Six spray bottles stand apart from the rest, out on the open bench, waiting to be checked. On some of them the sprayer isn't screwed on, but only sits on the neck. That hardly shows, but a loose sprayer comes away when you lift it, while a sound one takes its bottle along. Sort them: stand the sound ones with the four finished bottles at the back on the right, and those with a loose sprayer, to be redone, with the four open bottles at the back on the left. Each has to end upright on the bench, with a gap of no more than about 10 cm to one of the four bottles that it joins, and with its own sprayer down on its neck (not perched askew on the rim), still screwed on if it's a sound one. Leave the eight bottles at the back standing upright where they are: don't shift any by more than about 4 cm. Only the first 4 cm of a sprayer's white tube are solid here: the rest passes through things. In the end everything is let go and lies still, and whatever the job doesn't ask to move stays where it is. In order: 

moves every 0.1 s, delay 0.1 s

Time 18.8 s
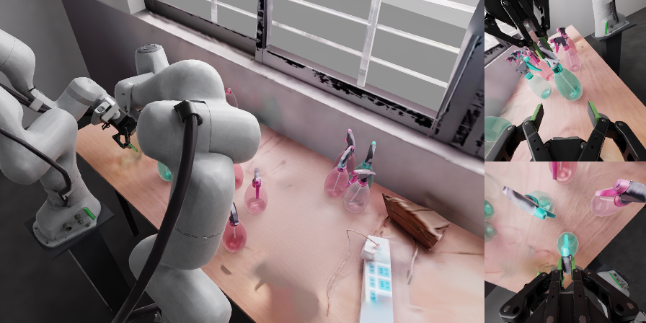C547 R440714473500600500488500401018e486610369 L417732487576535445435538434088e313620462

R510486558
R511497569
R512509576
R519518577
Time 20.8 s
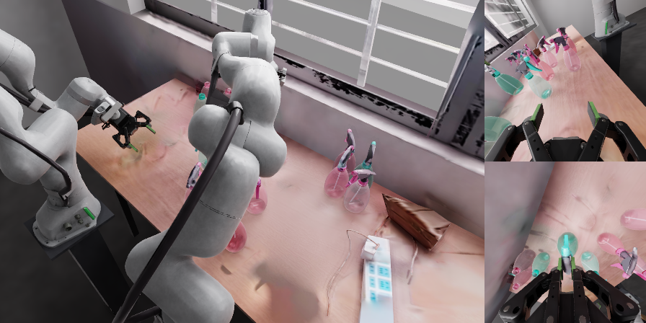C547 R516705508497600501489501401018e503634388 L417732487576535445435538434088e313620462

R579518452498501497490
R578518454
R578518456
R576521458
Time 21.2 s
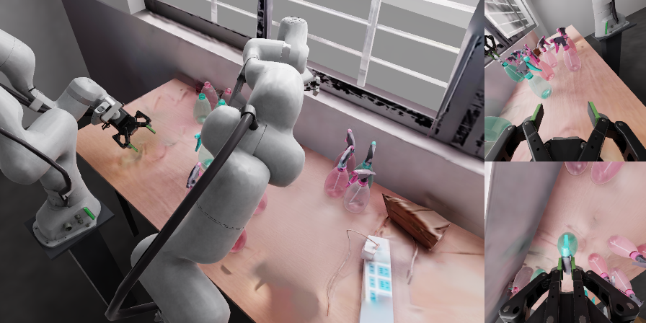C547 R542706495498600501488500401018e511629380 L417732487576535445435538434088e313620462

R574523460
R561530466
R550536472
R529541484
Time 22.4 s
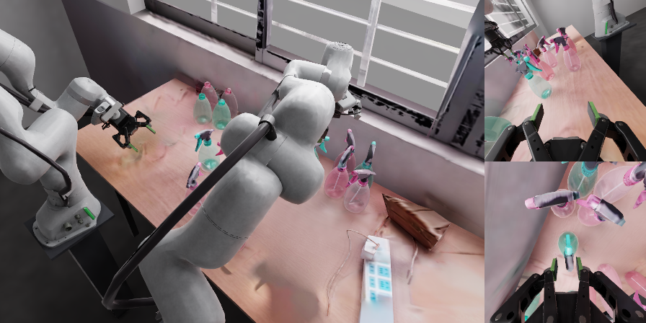C547 R571716480499600500488500401045e519630373 L417732487576535445435538434088e313620462

R500493501
R500478501
R499465500
R498468500
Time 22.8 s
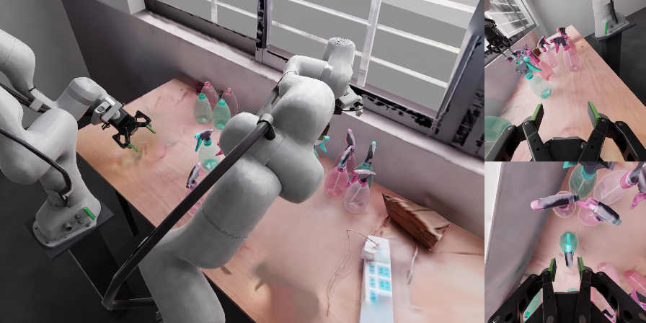C547 R572710480499600501488501401048e518629373 L417732487576535445435538434088e313620462

R498475500
R499492501
R500506501
R501515502
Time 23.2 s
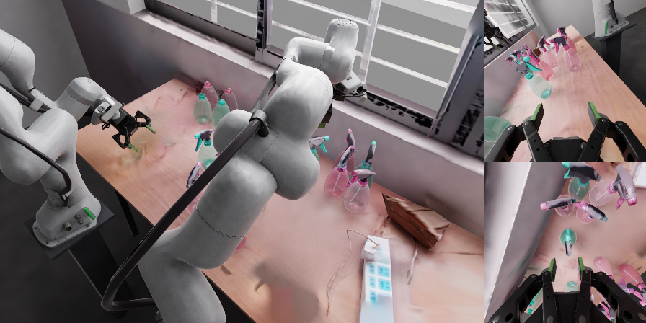C547 R571698480500600502488501401048e516626372 L417732487576535445435538434088e313620462

R501518502
R501518502
R501518502
R501518502
R501518502
R501518502
R501516502
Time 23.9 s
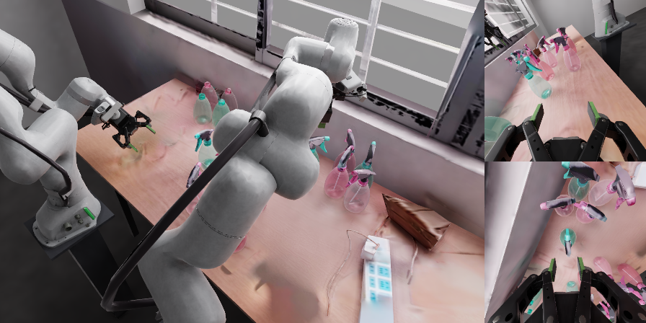C547 R571699479500600501488501401048e516626372 L417732487576535445435538434088e313620462

R502512503
R502506503
R504501503
R504499503
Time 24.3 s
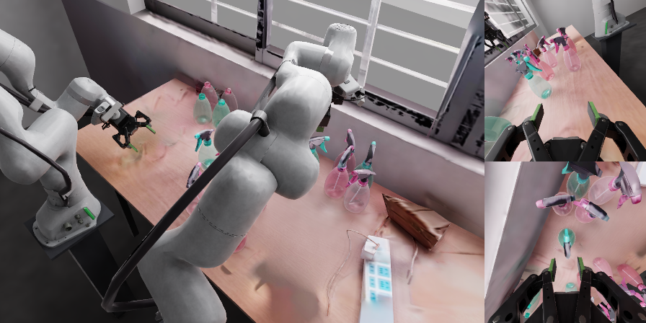C547 R570703479499600499489499401048e516628373 L417732487576535445435538434088e313620462

R504498503
R504499503
R503499503
R503500502
R503500502
R503500502
R503500502
R503500502
R503500503
R503500503
R502500503
R502500502
R502501502
R502501502
R487501503501500499540
R472500504501499499540
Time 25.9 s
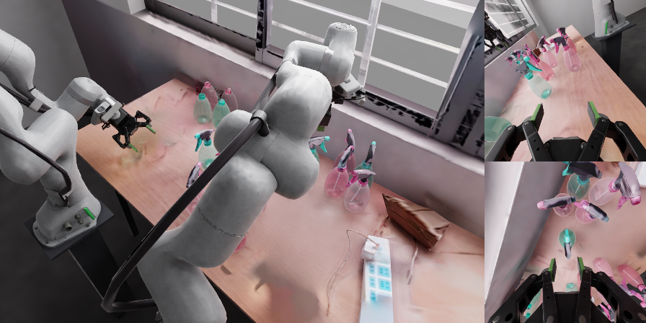C547 R571702480499600499489499401048e516628374 L417732487576535445435538434088e313620462

R446500504501492499539
R423499501500487499525
R407497496499479499512
R399496491499472498500
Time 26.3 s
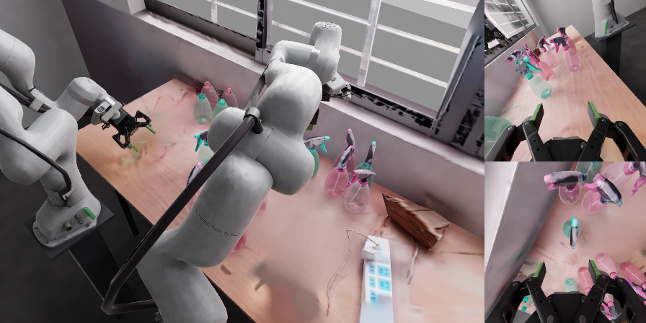C547 R557703485498600501497501400087e512625373 L417732487576535445435538434088e313620462

R399496488499466498500
R401498487499463498500
R404499487500462498500
R405500489500462498500
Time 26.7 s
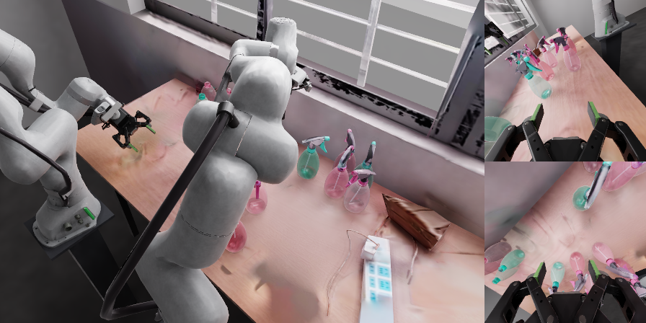C547 R526701487498600500531500405087e502616371 L417732487576535445435538434088e313620462

R406501490500464498500
R406501491500466498500
R408504492501472498500
R411507493501477498500
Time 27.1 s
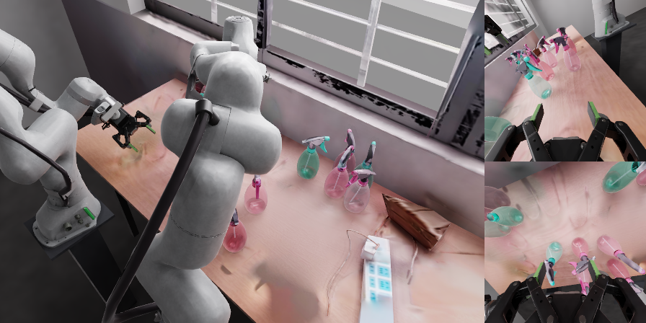C547 R496701487498600499564501423087e494612370 L417732487576535445435538434088e313620462

R430519492501485498500
R448531492500491498500
R474536492500496498500
R492537494
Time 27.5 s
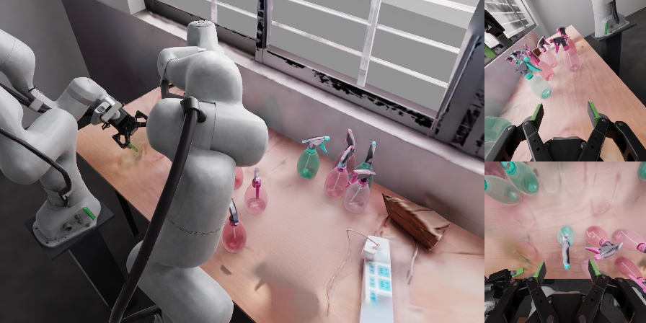C547 R472706487497600499576501435087e489612371 L417732487576535445435538434088e313620462

R503528496501501497500
R506518498501501497500
R505509498502501496500
R504504498502501496500
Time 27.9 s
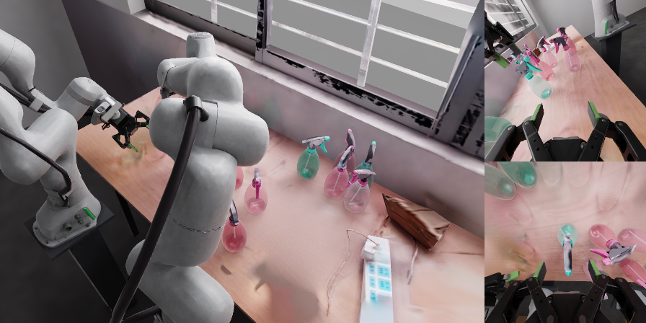C547 R470713486496600498576502435087e490613373 L417732487576535445435538434088e313620462

R503502497502501495500
R504503496501501495500
R504503496501501495500
R503503496501501496500
R503503496501501496500
R503503496501501496500
R503503496501501496500
R503503496501501496500
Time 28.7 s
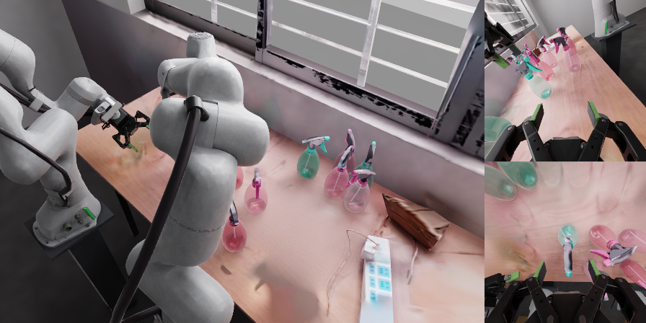C547 R470713487496600499576502435087e490613373 L417732487576535445435538434088e313620462

R502502496501500496500
R501501496501500497500
R500499497
R500497497
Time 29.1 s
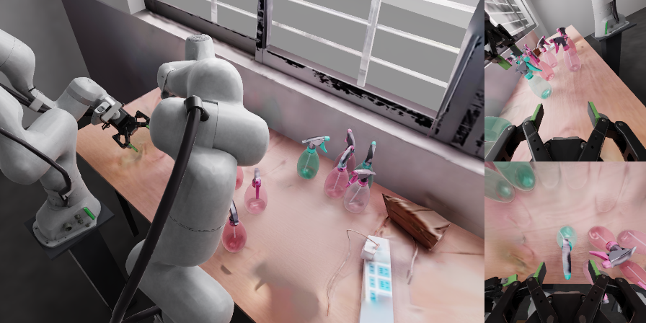C547 R471715486499600499576501435087e490613373 L417732487576535445435538434088e313620462

R500497497
R500497497
R500497497
R500497497
R500497497
R500497497
R501497497
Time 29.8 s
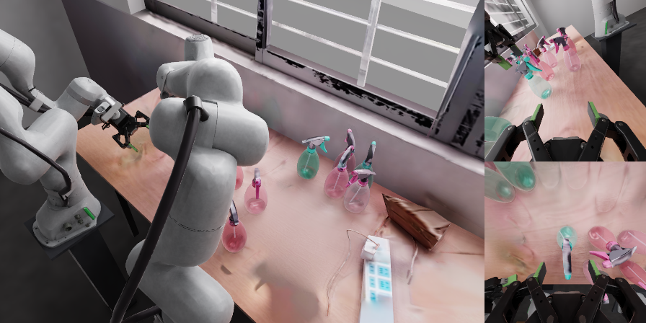C547 R471714486499600500576500435087e489613373 L417732487576535445435538434088e313620462

R502498498
R502499499
hold
hold
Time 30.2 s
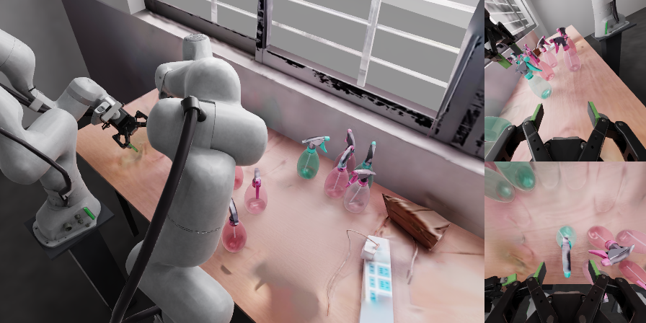C547 R471714486500600500576500435087e489612372 L417732487576535445435538434088e313620462

hold
R499510499
R496519497
R496523498
R497524499
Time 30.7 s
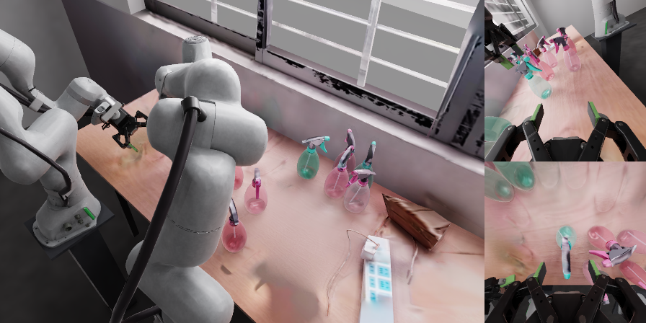C547 R470716485501600500576500435087e489612372 L417732487576535445435538434088e313620462

R499517501499500501460
R500512504499500501460
R500508506500500501460
R499506506500500501460
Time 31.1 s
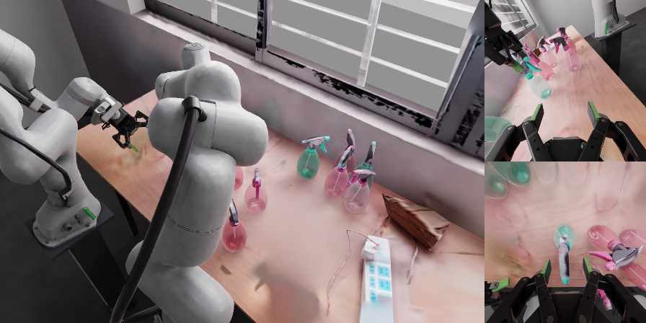C547 R470720484501600500576499435060e489613372 L417732487576535445435538434088e313620462

R498505506500500501460
R498506505499500501460
R499506505499500501471
R498506505499500501481
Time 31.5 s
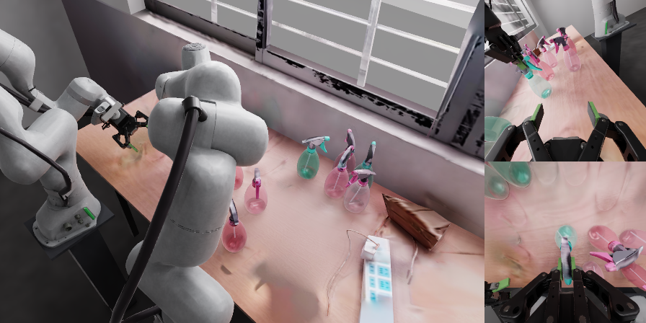C547 R470720484501600500576500435018e489613372 L417732487576535445435538434088e313620462

R499506505499500501481
R498506505499500501481
R498506505
R498506505
R498506505
R498506505
R498498505
R498492505
R499487504
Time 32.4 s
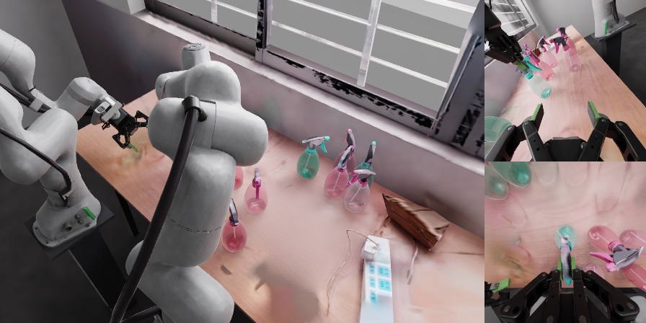C547 R470720484501600501576500435018e489613373 L417732487576535445435538434088e313620462

R499482503
R499483502
R498486501
R497489499
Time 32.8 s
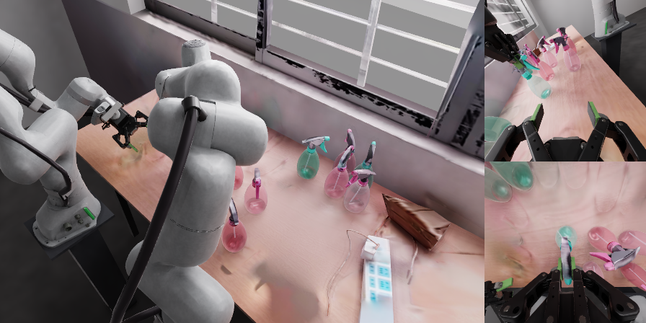C547 R471717485501600501575499434018e489613373 L417732487576535445435538434088e313620462

R496491498
R496492498
R496492498
R497492498
R497492498
R497492498
R497492498
R497492498
R497492498
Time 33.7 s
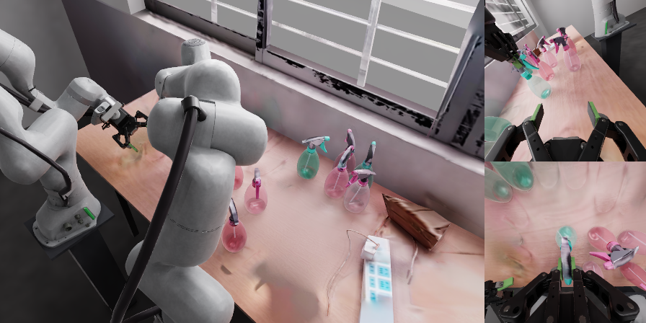C547 R471717485502600501575499434018e489613373 L417732487576535445435538434088e313620462

R496494499
R497496498
R497498498
R498498498
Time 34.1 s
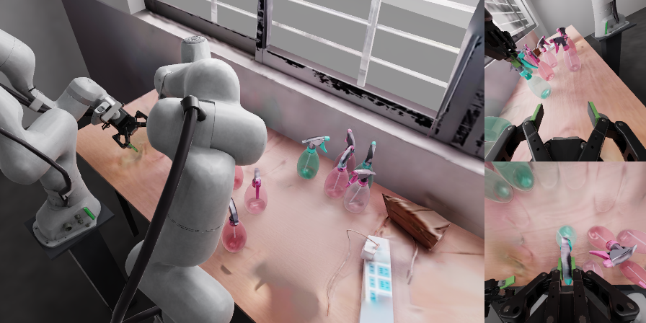C547 R470715486501600500575499434018e489613373 L417732487576535445435538434088e313620462

R498498498
R498498498
R498498498
R498498498
R499498498
R500498498
R500499498
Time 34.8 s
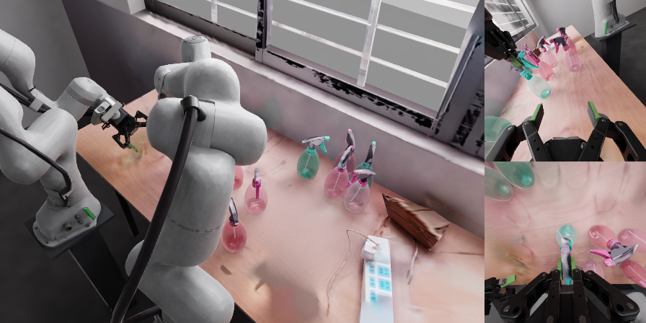C547 R470715485500600500575500434018e488613373 L417732487576535445435538434088e313620462

R501499498
R501499499
R502500499
hold
R501506499 L510500504499499500500
R501512499 L519500507
R501516499 L534501512495498503500e491524526
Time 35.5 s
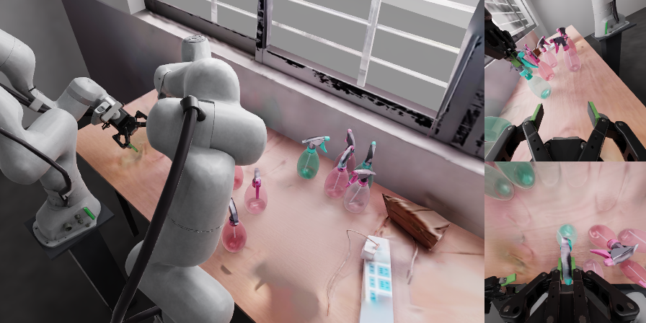C547 R469715485500600499576500435018e488613373 L417732487576535445435538434088e313620463

R501520499 L548502517492496505500e491532537
R501520500 L563501523487493507500
R500519502 L571500526483491508500
R500516503502500500540 L575501527480489509500
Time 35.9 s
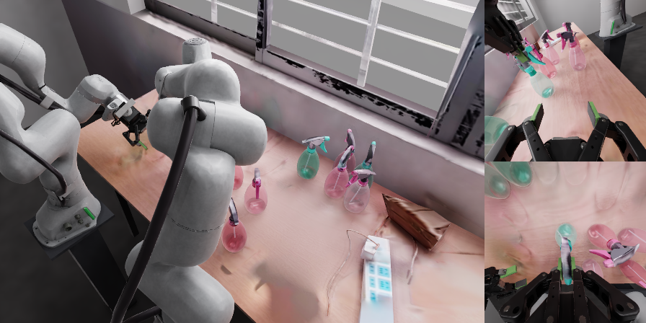C547 R470717484500600498576499435018e489613373 L428732491574538445434529431088e315623471

R500513503502500500540 L575502527479489510500e526533557
R500512503502500499540 L569505519482490509500
R500511503502500499540 L564508512484491508500
R500495503502500499540 L553510502488492505500
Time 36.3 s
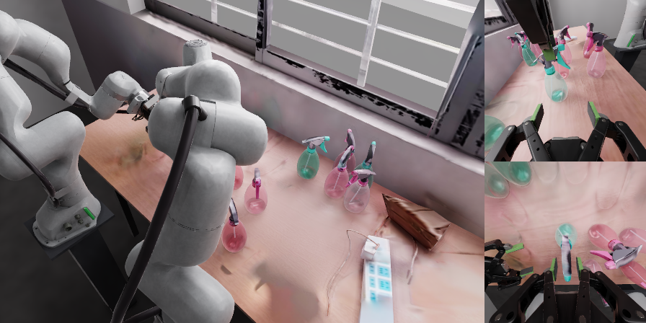C547 R470718484499600498576499435049e489613373 L448733497574537444437510423088e323629485

R501480503502500499531 L544512496490493503500
R507461498502510499518 L533512493493494501500
R512446492501520499505 L526511493494495500500
R522453482501535498500 L518508496495495499500
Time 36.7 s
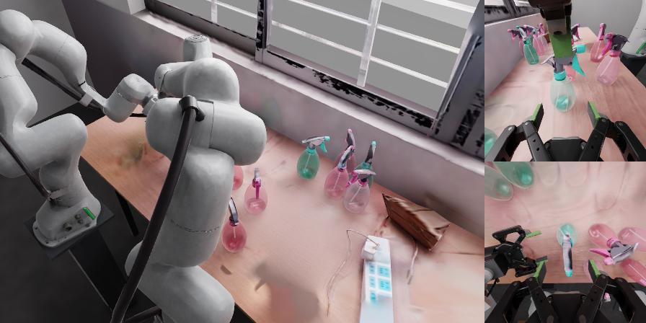C547 R470713485498600499573501432087e488612371 L459736495574537444439503421088e330633492

R531467475500545498500 L513505499495495499500
R535487471500551498500 L509503502496495499500
R537502467499553498500 L508503502496496500500
R537511466499554498500 L507503502496496500500
